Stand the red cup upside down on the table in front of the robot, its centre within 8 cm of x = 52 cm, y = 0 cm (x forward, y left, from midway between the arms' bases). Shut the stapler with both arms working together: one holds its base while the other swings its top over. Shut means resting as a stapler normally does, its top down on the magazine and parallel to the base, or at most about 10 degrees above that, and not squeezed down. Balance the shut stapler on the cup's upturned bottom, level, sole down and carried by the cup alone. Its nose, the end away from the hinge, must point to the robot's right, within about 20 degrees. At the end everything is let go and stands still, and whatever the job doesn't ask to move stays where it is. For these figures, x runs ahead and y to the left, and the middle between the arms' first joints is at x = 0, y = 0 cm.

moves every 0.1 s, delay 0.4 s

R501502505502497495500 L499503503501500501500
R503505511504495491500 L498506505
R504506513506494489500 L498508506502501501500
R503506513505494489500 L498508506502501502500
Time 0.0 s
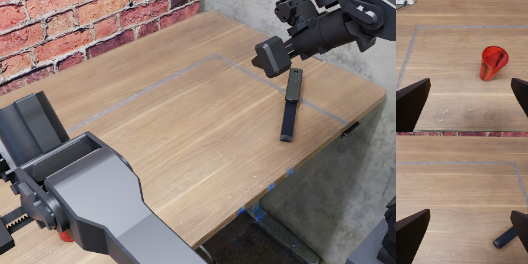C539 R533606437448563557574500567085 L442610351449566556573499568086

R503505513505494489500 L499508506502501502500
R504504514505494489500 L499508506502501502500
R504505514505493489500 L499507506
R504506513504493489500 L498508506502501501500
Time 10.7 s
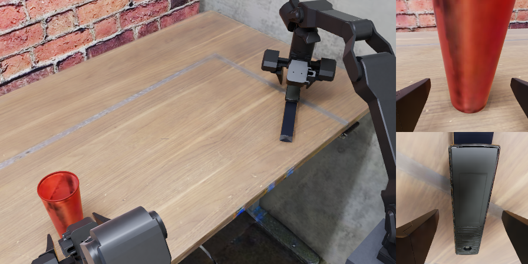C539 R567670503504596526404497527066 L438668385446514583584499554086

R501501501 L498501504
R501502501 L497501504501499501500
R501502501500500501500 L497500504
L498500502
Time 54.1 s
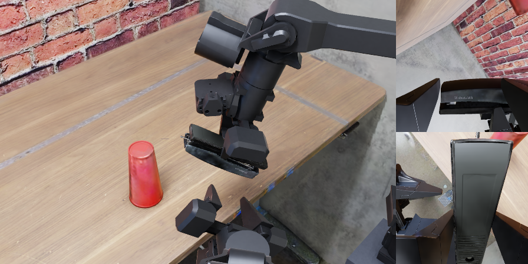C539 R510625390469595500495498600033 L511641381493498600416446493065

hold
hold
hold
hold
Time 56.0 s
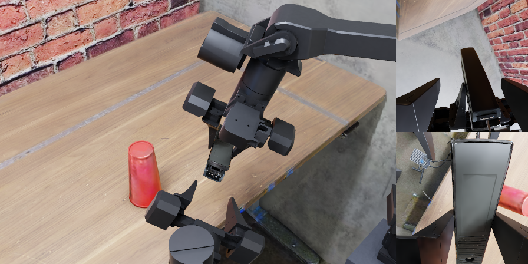C539 R510629393466594501409467526033 L505637379519500598411458517065

R499505503500499502490
R499505504500499502490
R499507505501498502490
R498505504
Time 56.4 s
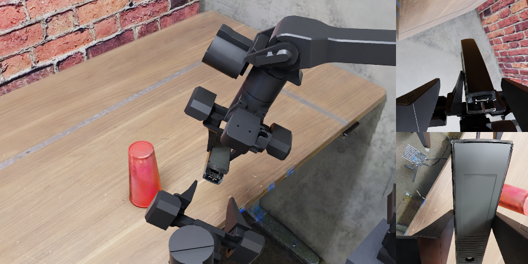C539 R509633395462593502410463524033 L505637379519500598411458517065

R498505504500499502490
R499505503500499502490
R499505503
R499504503501499502490
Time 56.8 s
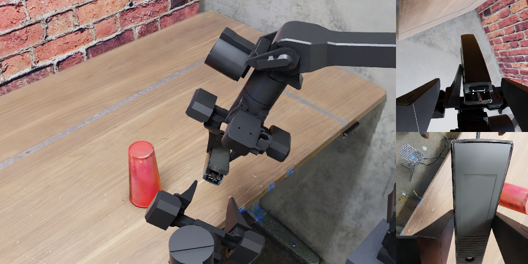C539 R509636397460592502411461523033 L505637379519500598411458517065

R499503503
R499503502
R499503503500499502490
R499504502
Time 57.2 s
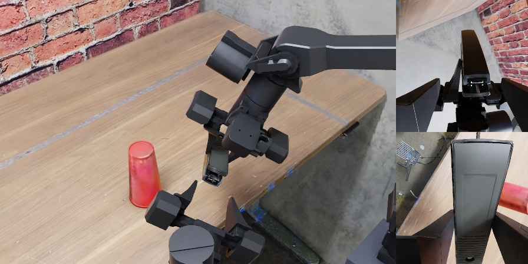C539 R508638398458591502412459522033 L505637379519500598411458517065

R499503502
R499503503501499502490
R499504503
R499504503
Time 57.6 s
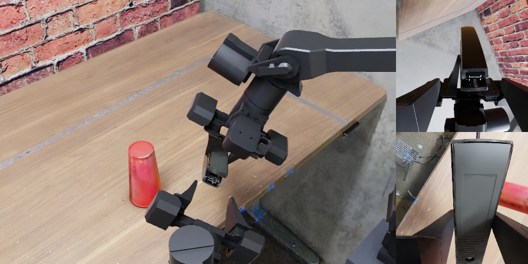C539 R508639399456590501412457521033 L505637379519500598411458517065

R499503503500500501490
R500502501
hold
hold
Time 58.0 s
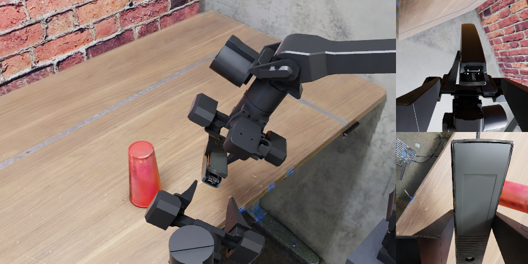C539 R508641400455589501413455520033 L505637379519500598411458517065

hold
hold
L501499505
L501499510
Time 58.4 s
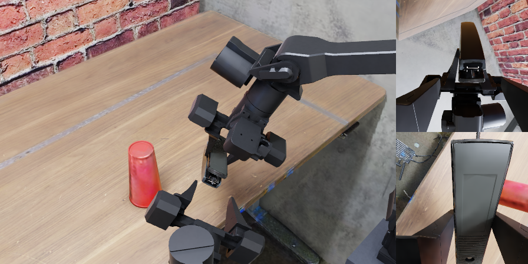C539 R508641401454589501413455520033 L505637379519500598411458517065

L502498513
L501499512
L501500510
L501499509
L501499508
L500500507
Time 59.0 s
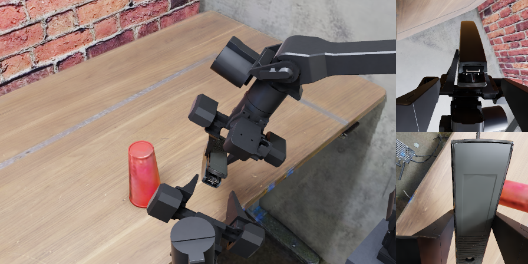C539 R508641401454589501413455520033 L506636382519500598411458517065

L500499507
L500500507
L501499506
L501500505
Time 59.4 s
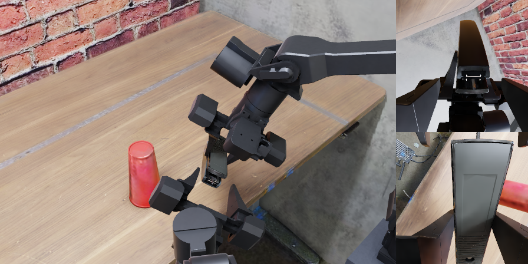C539 R508641401454589501413455520033 L506636386519500598411458517065

L500500505
L500500504
L500500504
L500499503
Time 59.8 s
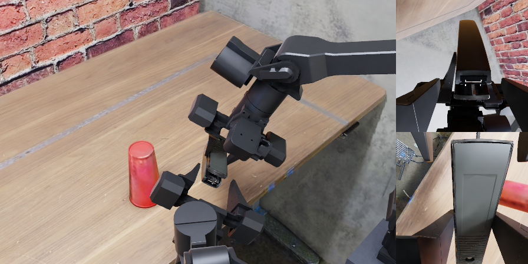C539 R508641401454589501413455520033 L507636388519500598411458517065

L500500503
L501500503
L501500505
L501500505
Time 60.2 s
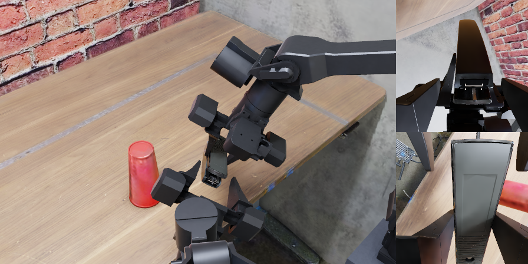C539 R508641401454589501413455520033 L507636390519500598411458517065

L500500505
L500500504
L500500502500500500460
L500500501501500500460
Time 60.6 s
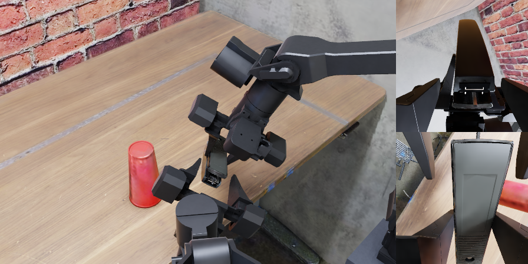C539 R508641401454589501413455520033 L507636392519500598411458517065

L501500500500500500460
L501500500500500500466
L499499500500500500467
L500500500500500500467
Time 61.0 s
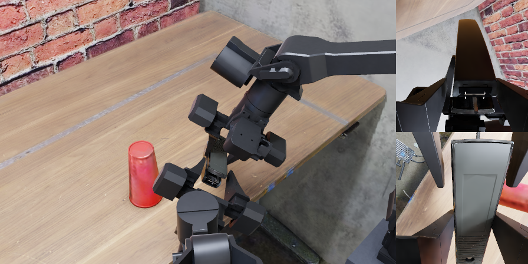C539 R508641401454589501413455520033 L507636393519500598411458517042

L499500500500500500467
hold
hold
hold
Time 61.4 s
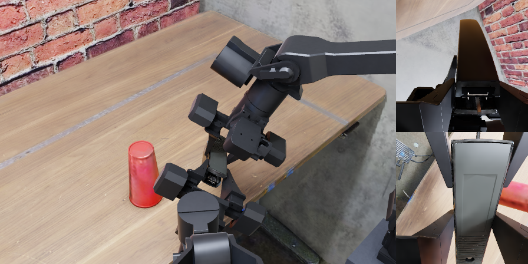C539 R508641401454589501413454520033 L508636393520500598411458518033

hold
hold
R500500500501500500534
R500501500500500500534
R499500500500500500532
R500501501500500500511
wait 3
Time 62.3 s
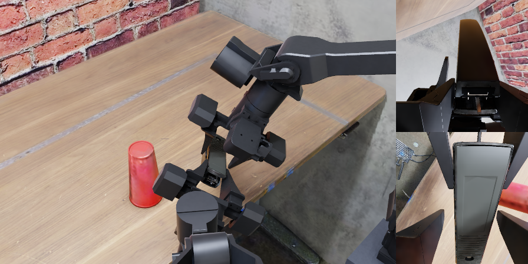C539 R508641401454589502413454519062 L507636393519500598411458518033

hold
hold
R503495500
R506490500
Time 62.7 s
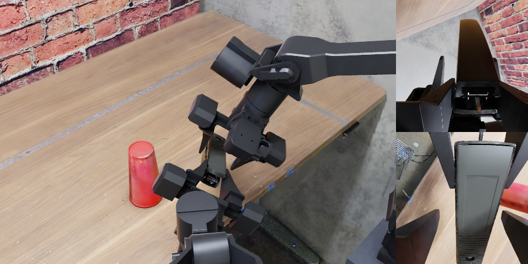C539 R508641401454589501413454519065 L507636393519500598411458518033

R507486501
R507486501
R507486500
R507486500
R507486501
R507487501
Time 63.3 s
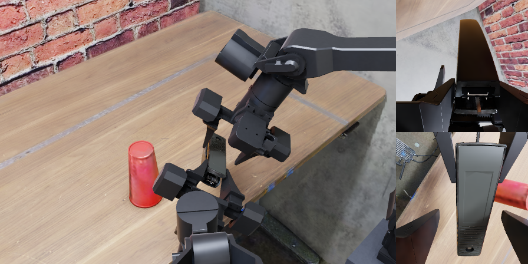C539 R510638401454589501413454519065 L507636393519500598411458518033

R506487504
R506488506499499499500
R506488507
R506488507
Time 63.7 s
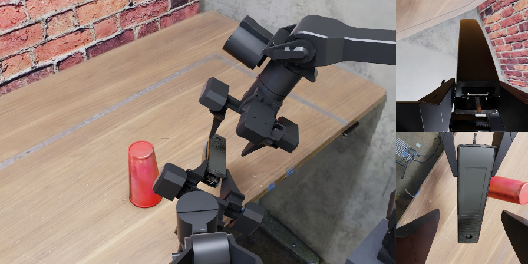C539 R513632401454589501413454519065 L507636393519500598411458518033

R506488507
R507489507499500499500
R507489507
R506488506499499500500
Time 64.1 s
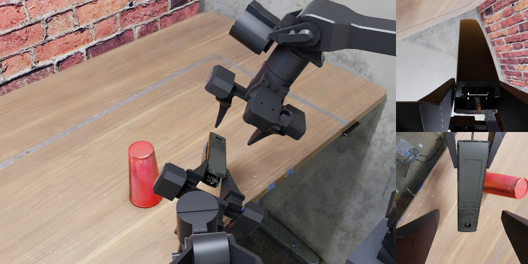C539 R515627403454589500413455519065 L507636393519500598411458518033

R503493504
R502495504 L501500500505500522490
R503495505499500499500 L500501500509499544490
R504492505 L500500500511498556490
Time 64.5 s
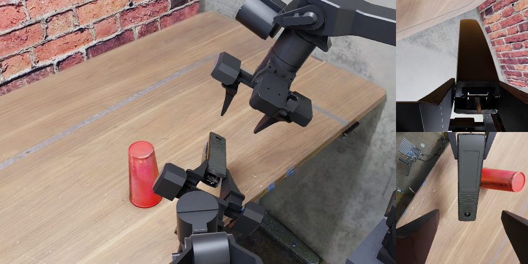C539 R518623406455589499412456520065 L507636393519500598411458518033

R504492505 L500501500510498553490
R502495503 L500500500506499533490
R502496503 L500500500506499530490
R503495504499499500500 L500500500507499534490
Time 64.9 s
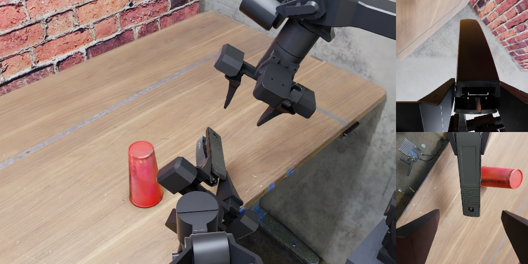C539 R520620408455589498412456520065 L507636393520499598433427513033

R502495503 L500500500507499536490
R502496503 L500501500506499532490
R502496503 L500500500506499530490
R502496503 L501500500506500529490
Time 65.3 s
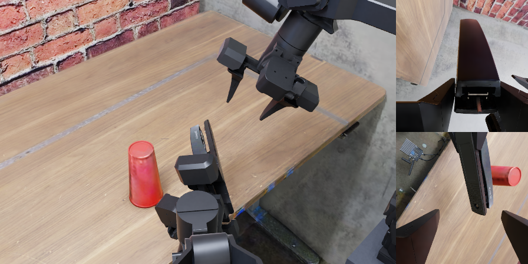C539 R521618409455589497412457520065 L508636393520499598480402503033

R502497503 L500500500505500525490
R501498503 L500500500505499524490
R501496503500500499500 L500500501505499524490
R502496503 L500500500505499525490
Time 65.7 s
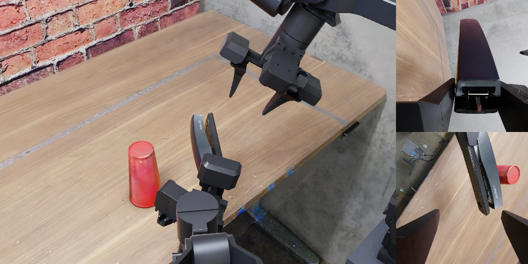C539 R522617411455589496412457520065 L508636393521499598520402495033

R502496502 L500500500505499525490
R501498502 L500500500504500519490
R501497502 L500500500503500519490
R501496502499499500500 L499500500504499522490
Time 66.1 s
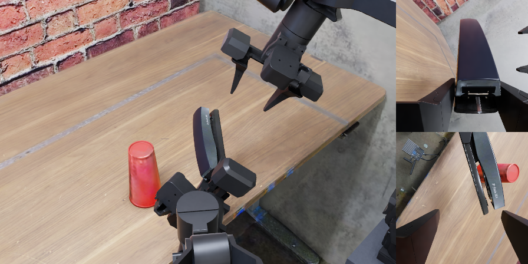C539 R522615412456590496412457520065 L508636393521499598552415488033

R502497503 L500500501505499526490
R501497503 L500500500505499525490
R501497502 L500500500504499519490
L500501500506499531490
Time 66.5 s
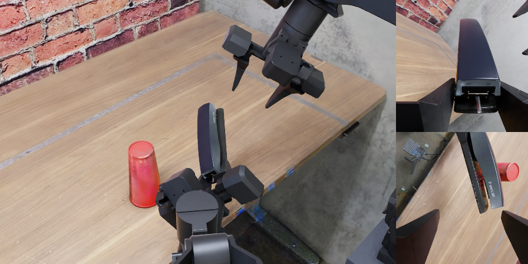C539 R523614412456590496412458520065 L508636393521500598577438483033

L500500500509499546490
L500501500511499556490
L500501500511498555490
L500501500507499533490
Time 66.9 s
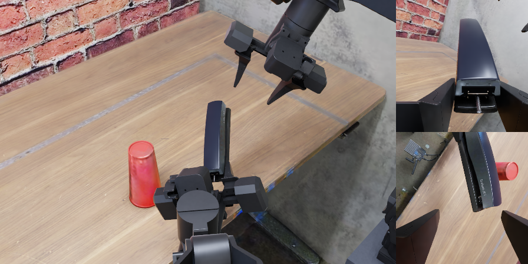C539 R524613413456590495411458520065 L508636393521500598591464480033

L500501500502500511490
hold
hold
hold
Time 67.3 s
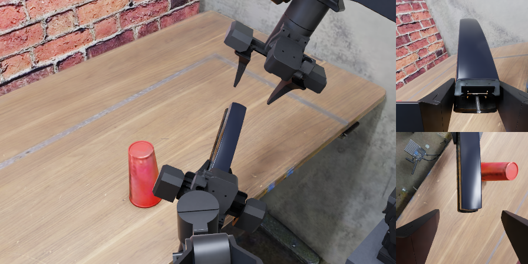C539 R524613413456590495411458520065 L509636393522500598590538480033

hold
R498506500
R495511500
R493514499499500499500
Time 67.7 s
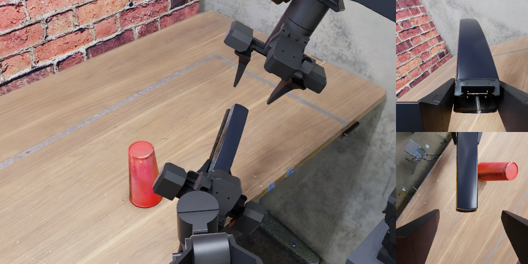C539 R524613413456590495411458519065 L508636393521500598589542481033

R494513500
R496509500
R496509500
R495511499499500500500
R494513499
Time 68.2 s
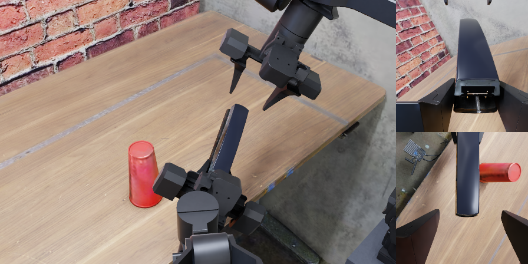C539 R522617413457590494411458519065 L508636393521500598589542481033

R495512500
R496510499
R496509500
R496509499
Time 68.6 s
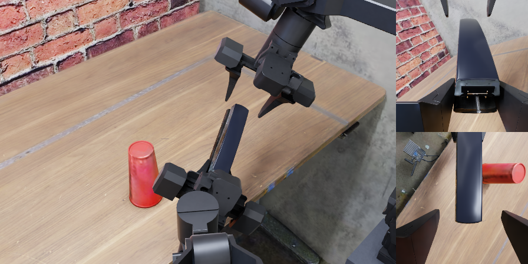C539 R520621413457590494411459519065 L508636393521500598589542480033

R497508500
R496508500
R497506500
R497506499
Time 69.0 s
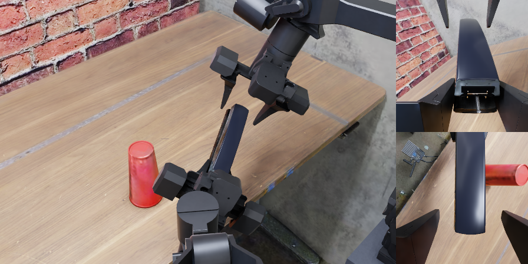C539 R518625413457590493411459519065 L508636393521500598589542480033

R498505500
R499505500
R498505500
R498505500
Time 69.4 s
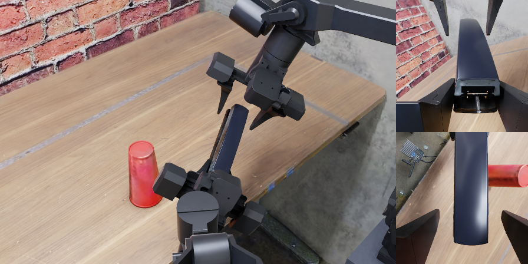C539 R517627412457590493411459519065 L508636393521500598589542480033

R498505500
R498504500
R498504500
R499506500
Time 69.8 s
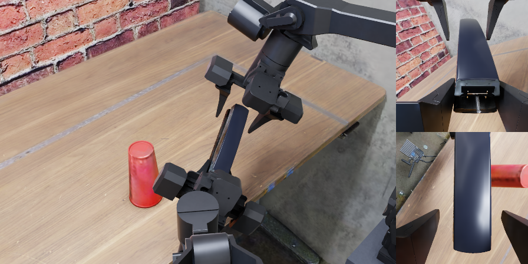C539 R516629412457590493411459519065 L508636393521500598589542480033

R498505500
R498505500
R498504500
R499503500500500499460
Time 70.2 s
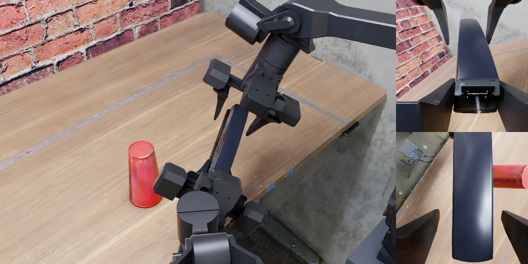C539 R515631412457590493411459519065 L508636393521500598589542480033

R500501500500500499460
R500500501500500500460
R500500500500500500466
R500500500500500500467
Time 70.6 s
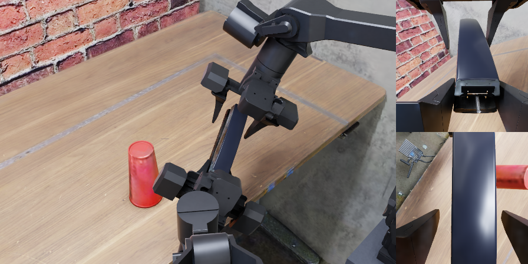C539 R514632412457590493411459519058 L508636393521500598589542480033

R500500500500500500467
R500500501500500500467
hold
hold
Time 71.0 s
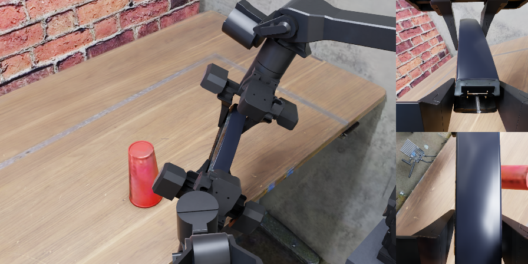C539 R514633412458590493411460519033 L508636393521500598589542481033

hold
hold
L500500500500500500533
L500500500500500500533
L500500500500500500531
L499500500500499500510
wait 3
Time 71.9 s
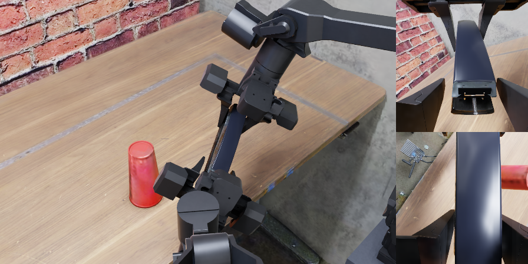C539 R514633412458590493410460519033 L508636393522500598589542480061

hold
L498501494
L496500488
L496500485
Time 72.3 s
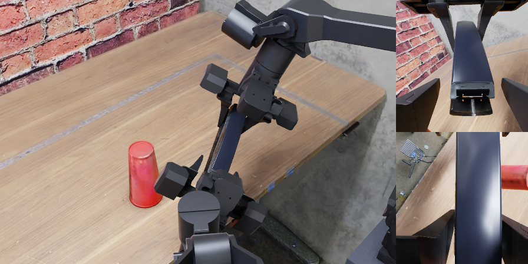C539 R514633412458590493410460519033 L509636393522500598588542480066

L498500486
L497501486
L498500489
R494500501498503500490 L498500489500500499500
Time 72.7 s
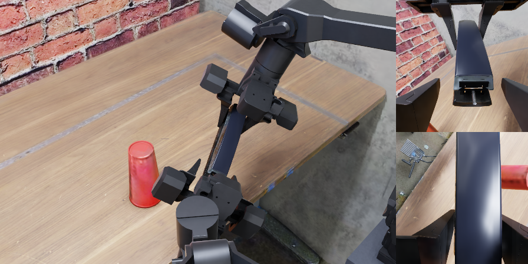C539 R514633412458590493410460519033 L508636390521500598589542481066

R488501501495506499490 L497500489
R485501501493507498490 L496501488500499498500
R485502501493507498490 L496501488
R485502501493507499490 L493501490499497497500
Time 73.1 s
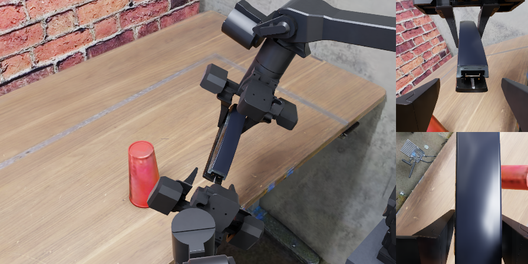C539 R514633412458590493411460520033 L506636385521500598589542481066

R485502501494507499490 L491501492499495496500
R485503502494507498490 L490501493499495494500
R485502501493506498490 L489502493499495494500
R485502501493507498490 L490502493499494494508
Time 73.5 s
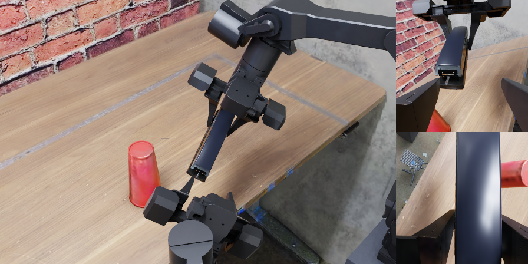C539 R509634413459591489412464531033 L505636380520500598590540482066

R485501501493507499490 L490501494499493494508
R485502501493507498490 L488501494499493494500
R485502501494507498490 L488502494499494493500
R485501501494507498490 L489502494499494493500
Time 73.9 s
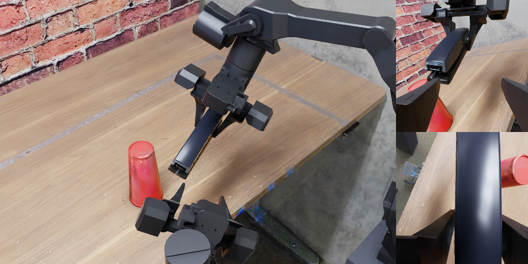C539 R503635413461591485415470543033 L501637377513500599593534488067

R485502501493507499490 L488502495498493493500
R485502501493506499490 L488502495498493494500
R485502500494506498490 L489502494499494494500
R491500500496504499490 L493501496500496496500
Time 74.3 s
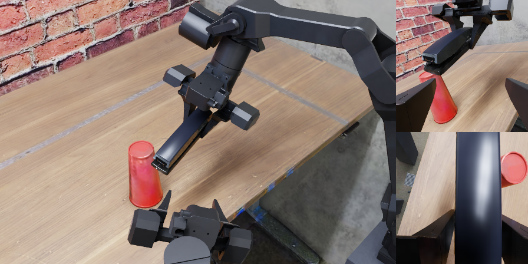C539 R497636414461590482419476553033 L496637375503501600597525496074

R492501500497504499490 L494501497499496496507
R490502501496505499490 L493501497499496496507
R489503501496505499490 L492501496499495495505
R491502501496505499490 L492501496499496496500
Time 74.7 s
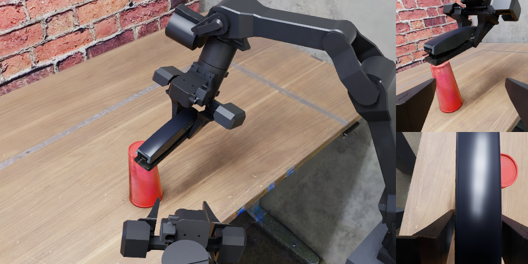C539 R491637414462590478423483562033 L492638373495503600598517505074

R491502501497504499490 L494502496499496496500
R492501501497504499490 L494502497500496496500
R494501501498503499490 L496500498500497497500
R495501501498503499490 L496501498499498498500
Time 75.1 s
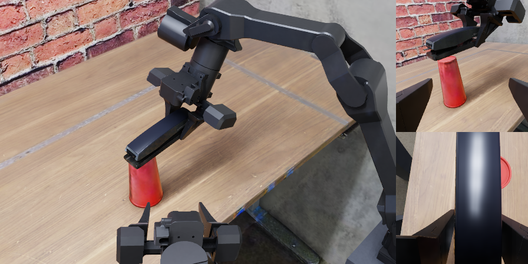C539 R488638415461589476428487568033 L489638372489504599599512511082

R495502501498503499490 L496500498500498498500
R495502500498503499490 L495500499500498498500
R495502500 L496500498500498498500
R495501501499502499490 L496500498500498498500
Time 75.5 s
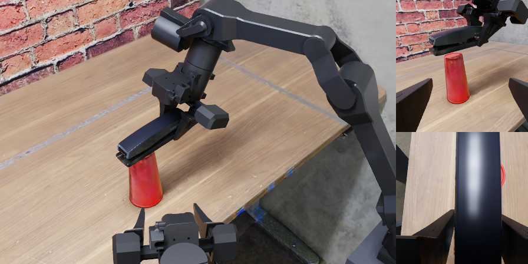C539 R485638415462589475431490572033 L487638370485506599599508515082

R496502501499502499490 L497499499500498498500
R496502501499503499490 L497500499500498497500
R495502501499503499490 L496501498500498498500
R495502501499503499490 L496500498500498498500
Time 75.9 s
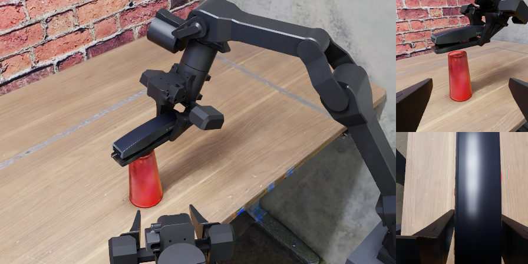C539 R483639416462589474433493574033 L485639370482506598598506517082

R496501500 L496500498499498498500
R496501500499502500490 L497501499499498498500
R495501500498503500490 L496500499500498498500
R495502501498503499490 L496500498500498498500
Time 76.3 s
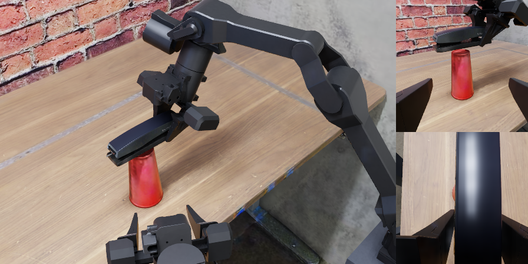C539 R482640416462589475436495577033 L484639369480507598598503520082

R497501500 L498500499
hold
hold
hold
